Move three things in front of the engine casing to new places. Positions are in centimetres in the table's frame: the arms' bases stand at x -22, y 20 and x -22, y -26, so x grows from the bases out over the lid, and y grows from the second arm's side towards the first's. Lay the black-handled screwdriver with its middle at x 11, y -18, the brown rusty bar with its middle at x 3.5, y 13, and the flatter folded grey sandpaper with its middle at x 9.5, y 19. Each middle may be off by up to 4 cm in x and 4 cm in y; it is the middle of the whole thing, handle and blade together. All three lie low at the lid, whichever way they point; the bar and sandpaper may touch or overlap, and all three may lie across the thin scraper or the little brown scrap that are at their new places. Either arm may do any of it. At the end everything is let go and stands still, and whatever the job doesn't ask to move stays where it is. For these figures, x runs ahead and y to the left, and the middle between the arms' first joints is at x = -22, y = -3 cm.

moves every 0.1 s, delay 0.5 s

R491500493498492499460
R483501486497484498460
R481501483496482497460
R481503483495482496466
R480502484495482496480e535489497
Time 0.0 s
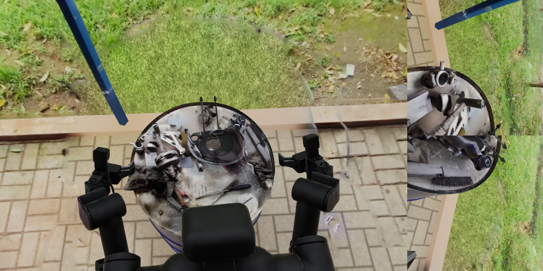C563 R581780378471561574594504534107e579774266 L417777367515557581598500482107e434774255

R479503484495482495490e533488500
R480503485495482494500
R478503485495481495500
R479504486495481494500
R480505487496482493500
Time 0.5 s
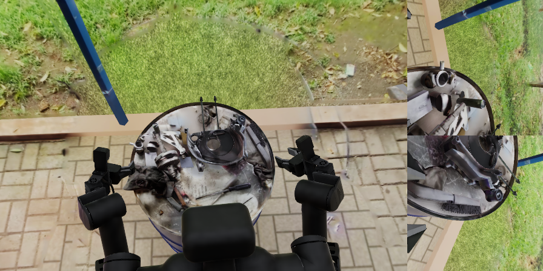C563 R572780371455567559581504558053e589771265 L417777367515557581598500482107e434774255

R478505487496482493500
R478505487496482493500
R478505488497482493500
R478506488497482492500
R477507488497482492500
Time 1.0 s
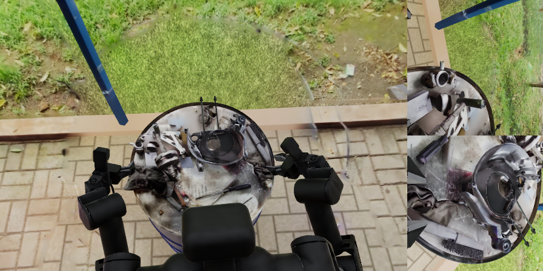C563 R561782362446576536558503581047e602765268 L417777367515557581598500482107e434774255

R478507490498483492500e515482524
R478508490499483491500e513481526
R479508491499482490500
R478508491500483491500
R482508494501486492500
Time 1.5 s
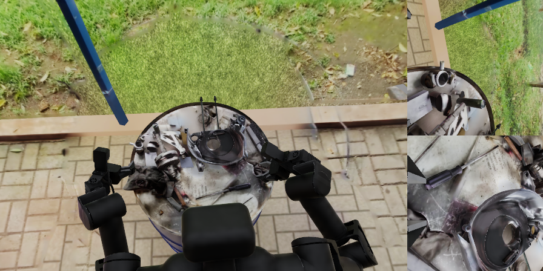C563 R550784354448584514529502596047e610759276 L417777367515557581598500482107e434774255

R485507495500489494500e501488520
R489506497500492495500e502488518
R493505499501494495500
R493505498501495496500
R494504498500496498500
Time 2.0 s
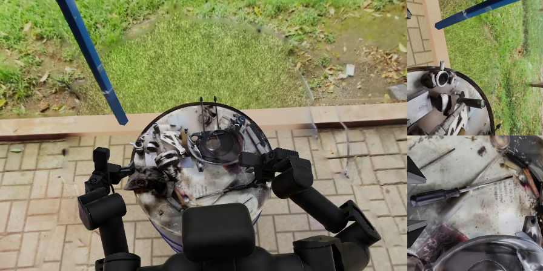C563 R539789349459591499500501600047e612752287 L417777367515557581598500482107e434774255

R494503499500497498500e501493510
R495503499500497498500e501491511
R497502499500496497500
R496503499500496498500
R497503500
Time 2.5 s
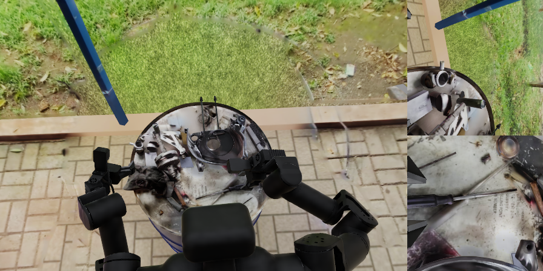C563 R534791347467594495487501599047e611749294 L417777367515557581598500482107e434774255

R499502500
Re501496503
Re501496503
hold
hold
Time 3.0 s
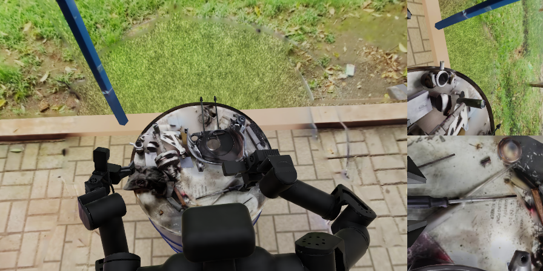C563 R532793346470595493481501598047e611746298 L417777367515557581598500482107e434774255

hold
hold
R501510500501500497500
R503520500501500494500
R504526499501500493500
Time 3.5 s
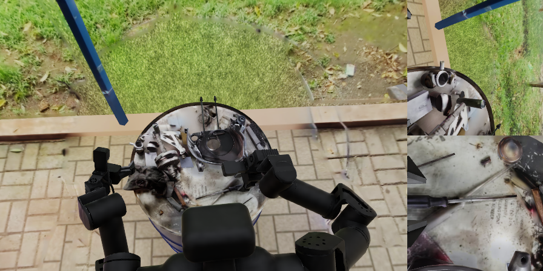C563 R532793346470595493481501598047e611746299 L417777367515557581598500482107e434774255

R503526500501500493500
R502521500500500494500
R500517500501500494500
R500511501501500496500
R499507499
R500503501500500500460
R500501500500500500460e501497503
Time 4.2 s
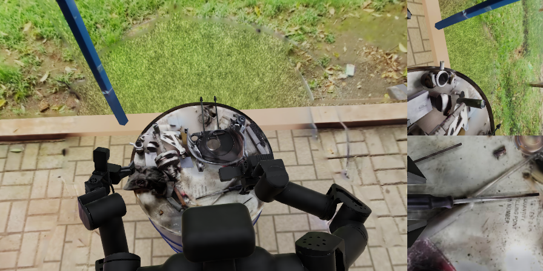C563 R533803346480598496481501598047e609747299 L417777367515557581598500482107e434774255

R500501500500500500465e501496503
R501500501500500500478
R500500500500500500478
R500500500500500500478
R500495500
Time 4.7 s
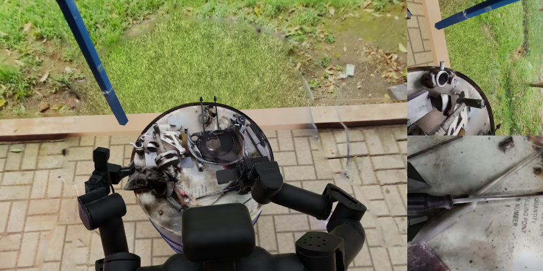C563 R533807346484599497481500598029e607748301 L417777367515557581598500482107e434774255

R500490500500500502490
R499479501499500507490
R499470501498500511490
R500480503500501507490
R501493502
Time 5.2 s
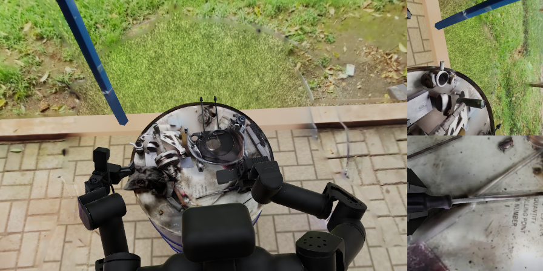C563 R533807346484599496481501598023e608747301 L417777367515557581598500482107e434774255

hold
hold
hold
hold
R514496499501495499490
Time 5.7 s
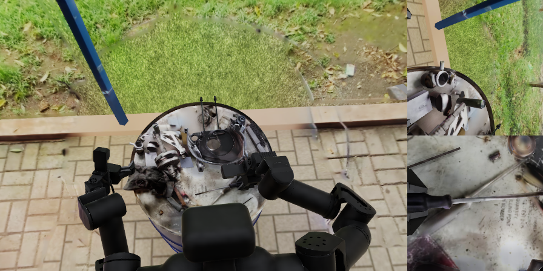C563 R533799346475597494481501598023e612745299 L417777367515557581598500482107e434774255

R529493497501491497490
R536493498501492496490
R531502498501492497490
R527510497501492497490
R523513497500494497490
R518510498500495498490
R512507499500497499490
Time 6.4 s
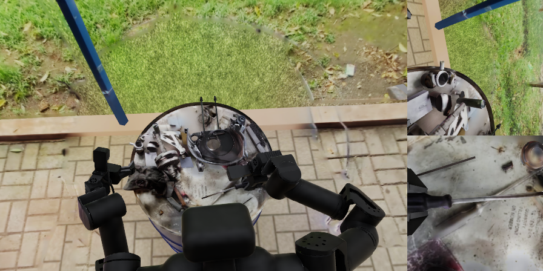C563 R540797346477597493473500596023e616741297 L417777367515557581598500482107e434774255

R506508500500499498490
R502510500
R499510499500500498490
R500509499
R499507499
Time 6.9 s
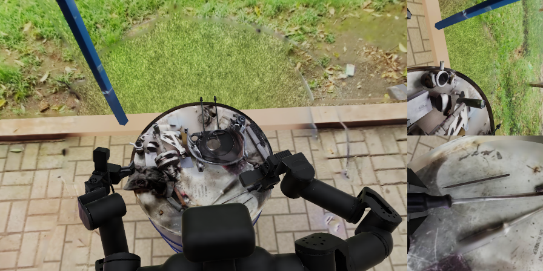C563 R551800345482598493461500592023e623736292 L417777367515557581598500482107e434774255

R500506500
R500506499
R500507499
R500507499
R500504499
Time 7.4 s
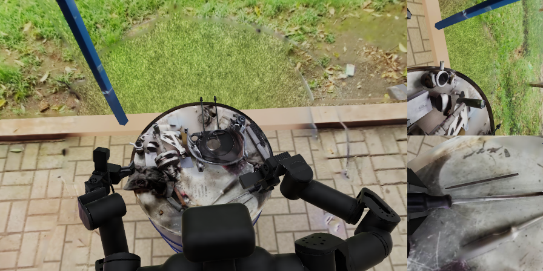C563 R552804345485599493461500592023e623736292 L417777367515557581598500482107e434774255

R500502499
hold
hold
R500501500500500499516 L505500495499508500460
R500501500500500499516 L510500489499516500460
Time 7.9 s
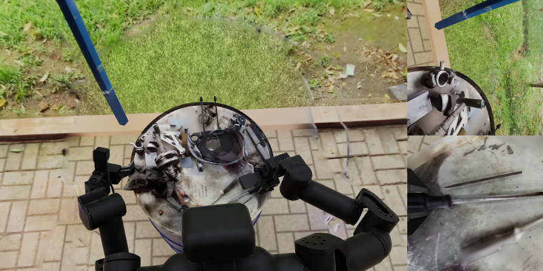C563 R552807345485599493461500592023e623737292 L417777367515557581598500482107e434773255

R499488500499500503514 L506502486498518502460
R499476500498500505500 L507503485497517503460
R511470504499500504500 L505503488497514503469
R520470505 L505503491497512502482e476490495
R526471506500501502500 L505502492497512502494e478490497
R516481504 L502501494498508502500
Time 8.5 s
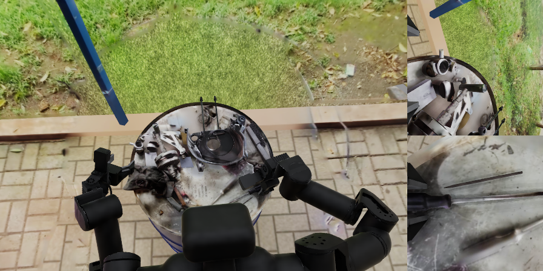C563 R552806345484598492461501592035e623737292 L421776365528557577594500467072e429772253

R518482505 L504502494499507502500
R521477503499500502500 L507502492498510502500
R527472507 L507503491497512502500
R520482506 L504502495498508501500
R518483505500500501500 L504502496499507502500
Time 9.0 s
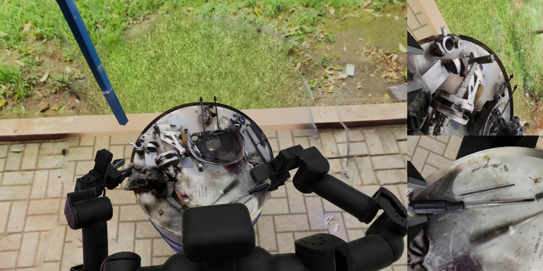C563 R559793346478597490461501592038e629728289 L425777360543562566583500445036e418768249

R521478504499500502500 L507501494498510502500
R528473508500501501500 L508502492498512503500
R518482506 L504501495499508502500
R508493504 L506502493498510502500
R501498500 L510503490497515504500
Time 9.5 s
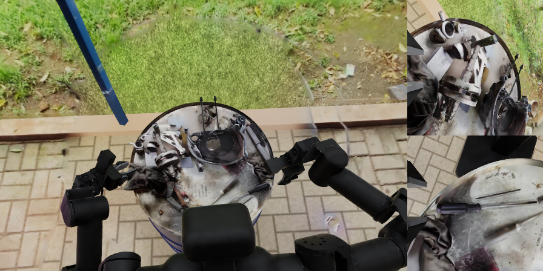C563 R568783348475596488460501592038e633720286 L428778357552565556574500432035e412765249

L512503489497518506500
L512503489497518506500
L512503489498518506500
L512504489498518506500
L512504489498518506500
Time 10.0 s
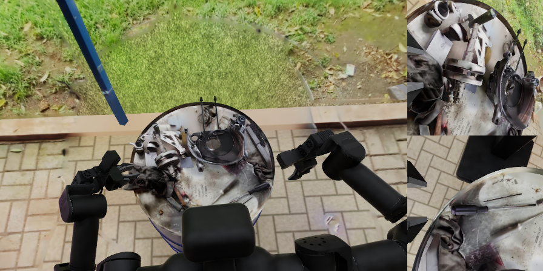C563 R575775350473596488460501592038e635714284 L432778353559568543559500419035e407761250

L512504489499518506500e483481513
L513504490499518507500e483479514
L511505490499518508500
L512505491500518508500
L512505491501517508500
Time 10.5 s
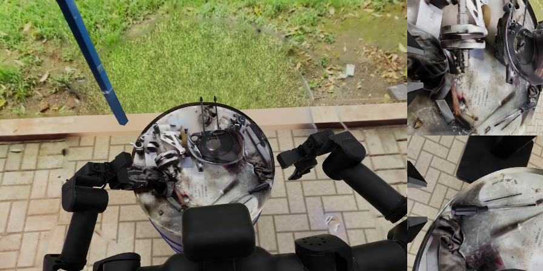C563 R575775350473596488460501592038e635714284 L439780347562576519529500404035e399754255

L513505491501517508500e492484516
L514506491502517508500e492483517
L512506492503517508500
L514507491503518508500
L515508492503518508500
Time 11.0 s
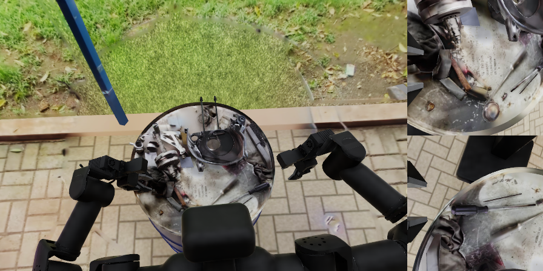C563 R575775350474596488460501592038e635714284 L446783342555583498497500400035e394747261

L516508492503517507500e501491518
L516508493504517507500e500489518
L513509494505517509500
L514510494506516508500
L515509494505513505500e504496513
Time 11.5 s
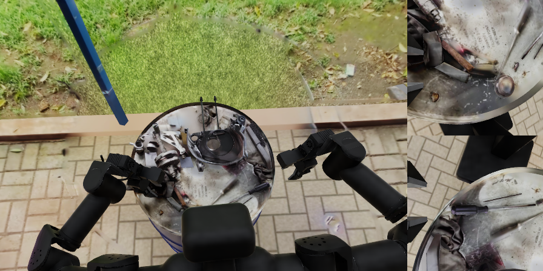C563 R575775350474596488460501592038e635714284 L453786338539591486466500406035e392743269

L511507495504510504500e501492512
L506506498504508504500
L505505499503506504500
L506505498502505503500
L507504498502504502500e499493508
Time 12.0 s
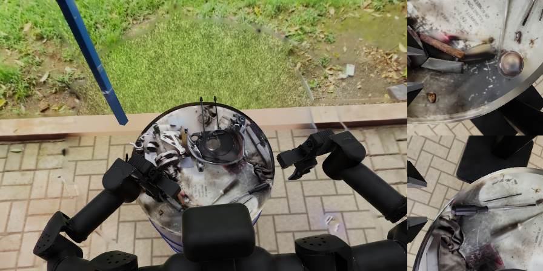C563 R575775350474596488460501592038e635714284 L461792334522596484440501420035e394742276

L505504498502504502500e498491508
L502503499503504502500
L503504499503504502500
L502503499501503502500
L502501499e499495505
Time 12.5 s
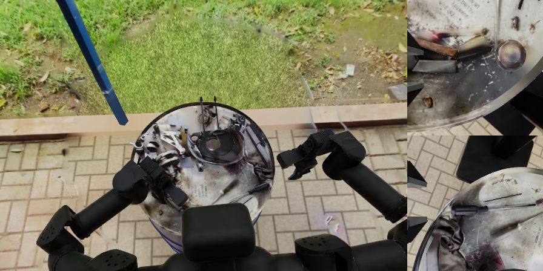C563 R575775350474596488460501592038e635714284 L465795333514598487431500427035e395741280

Le498494504
hold
hold
hold
hold
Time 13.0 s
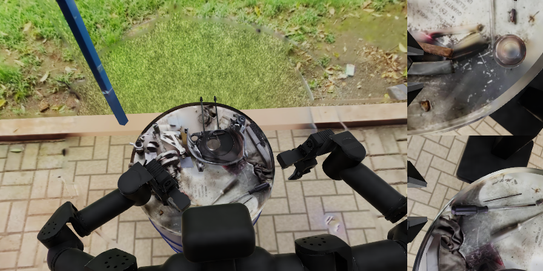C563 R575775350474596488460501592038e635714284 L466797333510599490427500431035e395739282

L499515501504499503500
L497528501508499506500
L500523495504501504500
L502515495502501503500
L501513500504500504500
L502512498
L503508497e500497504
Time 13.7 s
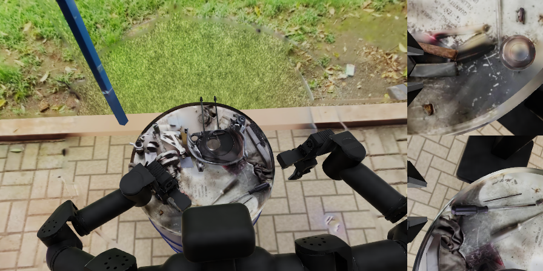C563 R575775350474596488460501592038e635714284 L465800334506600495428501431035e395739283

L501504499500501500495e499495504
L499500501500501500495
L499500501500500500492
L499500501500500500492
L500500501500500500492
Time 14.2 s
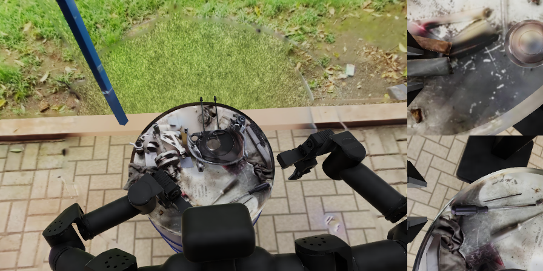C563 R575775350474596488460501592038e635714284 L466807333501600500428501431035e397741282

L500500501500500500492
L500501500500500500492
L500501500500500500492
L500501500500500500492
L500501499500500500492
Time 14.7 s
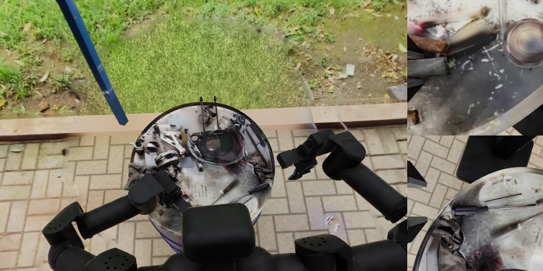C563 R575775350474596488460501592038e635714284 L466808333501600500427501431025e396740283

L500501499500500500495
L500501499500500500506
L500496499
L500491499498500499500
L500479500
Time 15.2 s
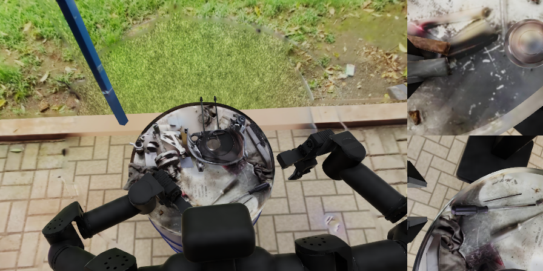C563 R575775350474596488460501592038e635714284 L466808334501600500427501431019e396740283

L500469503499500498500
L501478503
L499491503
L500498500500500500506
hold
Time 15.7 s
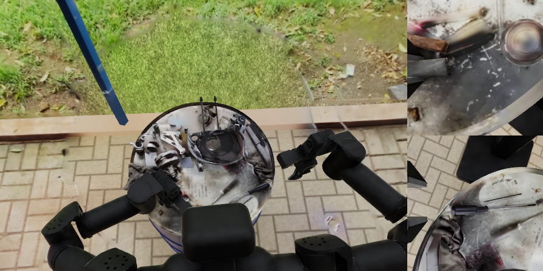C563 R575775350474596488460501592038e635714284 L466806332501600498427500431019e396740283

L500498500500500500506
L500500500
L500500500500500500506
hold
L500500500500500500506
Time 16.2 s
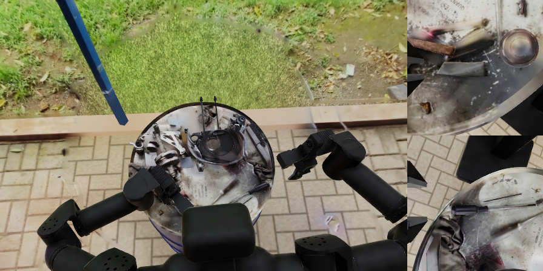C563 R575775350474596488460501592038e635714284 L466799333503600497427500431013e395737284

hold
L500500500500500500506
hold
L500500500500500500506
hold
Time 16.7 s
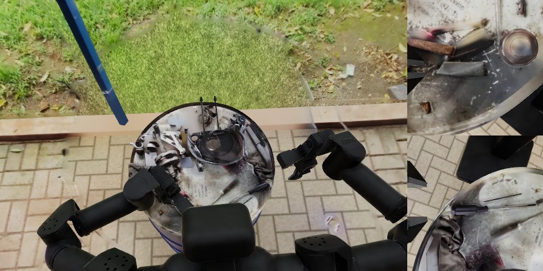C563 R575775350474596488460501592038e635714284 L466799333503600497427500431008e395737284

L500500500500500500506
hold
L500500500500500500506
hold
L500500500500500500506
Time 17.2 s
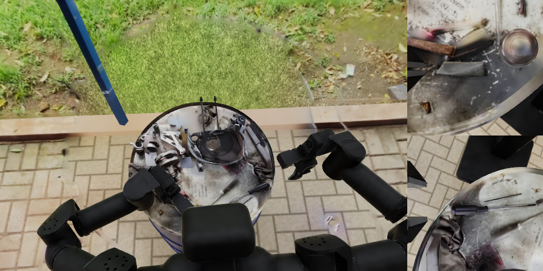C563 R575775350474596488460501592038e635714284 L466799333503600497427500431003e395737284

hold
L508499491499502499534
L515498483498503499534
L517498481498503498524
L511499488499502499507
L508501490499502499500
L509501490e501495506
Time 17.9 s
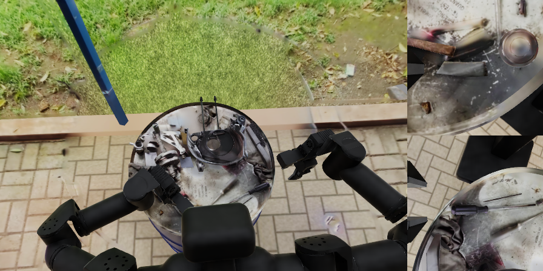C563 R575775350474596488460501592038e635714284 L466799333503600497427500431005e395738284

L509501490e501494507
L506499493500502500500
L506500494
L506500495
L506500494499501499500
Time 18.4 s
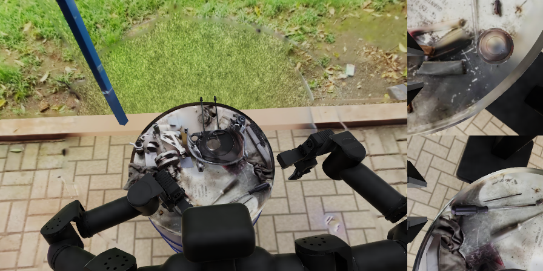C563 R575775350474596488460501592038e635714284 L472799326505600495425501434033e396739284

L505501494e501495506
L505501494499502500500e501494507
L502499498
L502499499
hold
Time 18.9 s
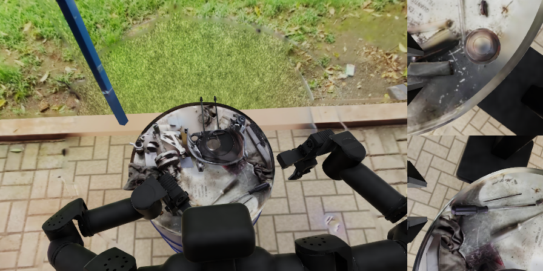C563 R575775350474596488460501592038e635714284 L475799324506600494424501435033e396738286

hold
hold
hold
hold
hold
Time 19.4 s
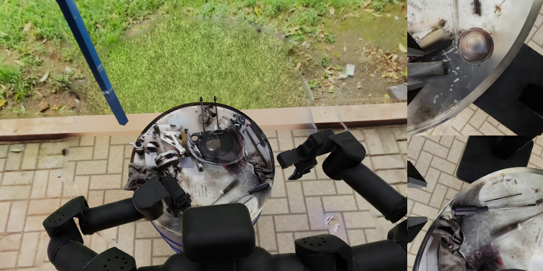C563 R575775350474596488460501592038e635714284 L476799322506600493423500436033e397737287

hold
L500510499502500501500
L500520499504501502500
L500522497503501503500
L500518498504500504500
L501512499503500502500
L501509497
L499504500500500500495
L499502500500500501495e500497504
L500501500500500500492e500496504
L500500501500500500492
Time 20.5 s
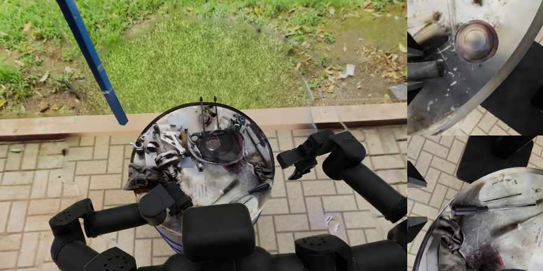C563 R575775350474596488460501592038e635714284 L477806322501600500422501437033e399740287

L499500500500500500492
L499500500500500500492
L500501500500500500492
L500501500500500500492
L499501500500499500495
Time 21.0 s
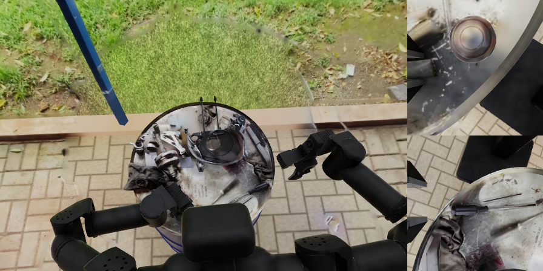C563 R575775350474596488460501592038e635714284 L477808322501600500422501437026e399739288

L499501500500499500495
L500496500499500500506
L500491500498500499500
L500479502
L499470502499500499500
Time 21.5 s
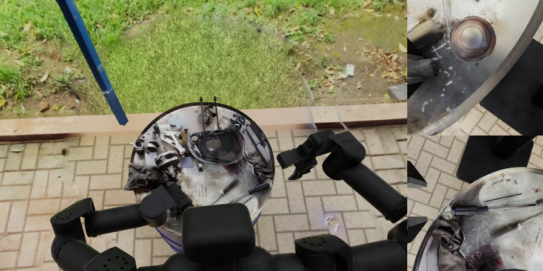C563 R575775350474596488460501592038e635714284 L477808322501600500422501437020e399739288

L500479503
L500492504
hold
hold
L486496505500498500500
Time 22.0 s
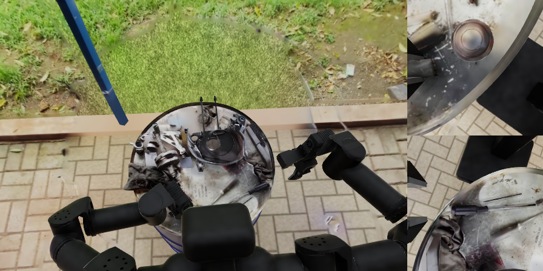C563 R575775350474596488460501592038e635714284 L477803321502600497422500437020e398738288

L472493510500497500500
L465492514501496500500
L464495515501496500500
L463498515501496500500
L463499514501496501500
L467505513500496501500
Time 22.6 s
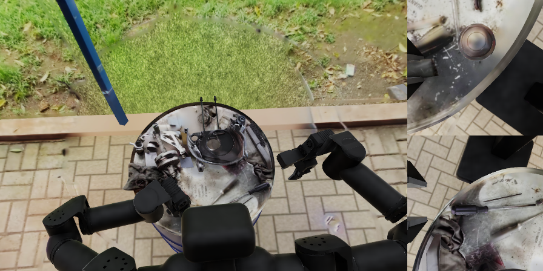C563 R575775350474596488460501592038e635714284 L473799322503600496423500436020e395735287

L473510511500497500500
L477510508500497500500
L481509506
L488506504
L495507502501499501500
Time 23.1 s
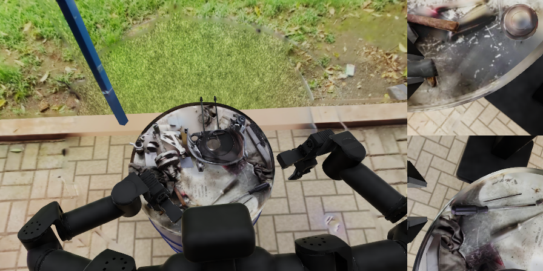C563 R575775350474596488460501592038e635714284 L456798328503600497427501432020e387726279

L499509500
L500510498501499501500
L501509499
L502508498500500501500
L501506499
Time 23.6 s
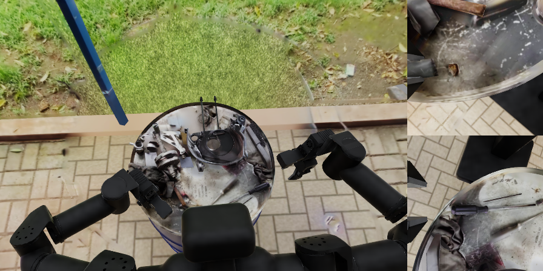C563 R575775350474596488460501592038e635714284 L447802331503600498429501430020e384724275

L501506499
L501506499
L501505499
L501503499
hold
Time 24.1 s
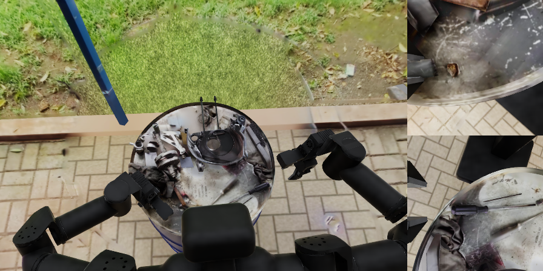C563 R575775350474596488460501592038e635714284 L447805331501600500430501429020e385725275

hold
hold
L501501500501501500514
L500501500501501500513
L500500499500500500509
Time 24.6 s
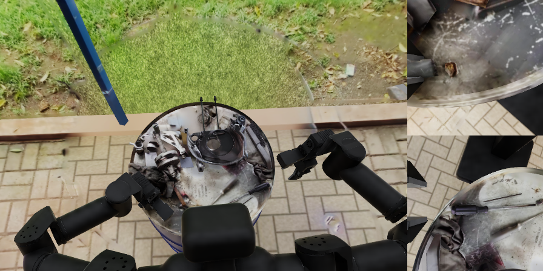C563 R575775350474596488460501592038e635714284 L446807331501600500430501429020e385726276

hold
hold
hold
hold
L500488500498500498500
L500476500495500496500
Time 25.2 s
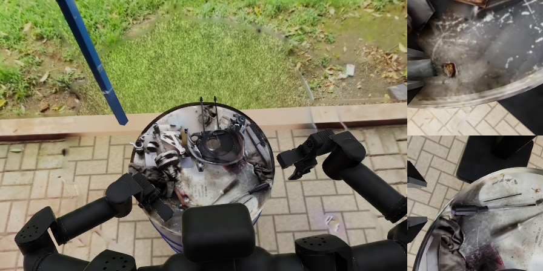C563 R575775350474596488460501592038e635714284 L447808331501600500430501429031e385726276

L512467507497504497500
L525465510499509498500
L537478511499510497500
L537491511499508497500
L534498508499507497500
L521499505500505499500
L517500504499504499500
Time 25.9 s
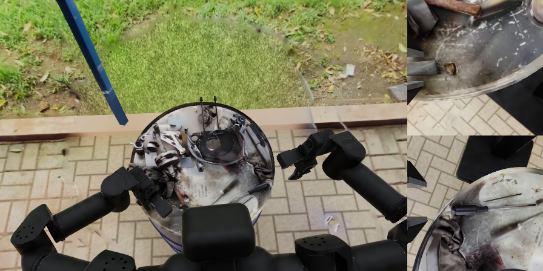C563 R575775350474596488460501592038e635714284 L449799330505600493427499432031e385724277

L517501504499504499500
L517501504499504499500
L513501503
L511501503500502500500
L509501502
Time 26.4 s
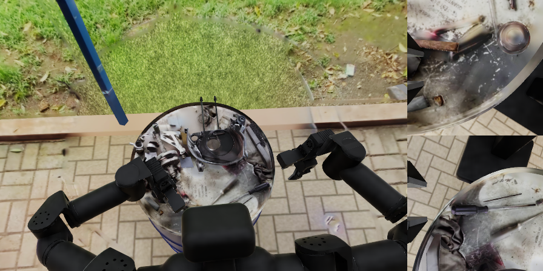C563 R575775350474596488460501592038e635714284 L464795334507599491419501441031e392728288

L508501503500502499500
L507501503
L507500502499501500500
L507500501e505496508
L506500502500501500500e503494507
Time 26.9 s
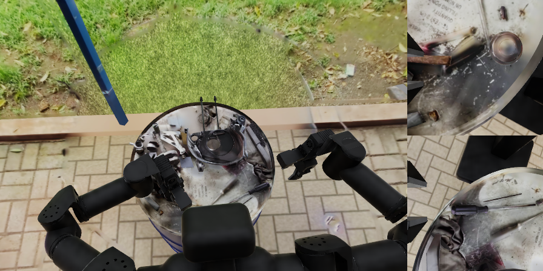C563 R575775350474596488460501592038e635714284 L470796336508599489416501445031e396730292

L502499503
L501499502
hold
hold
L502515501505501502500
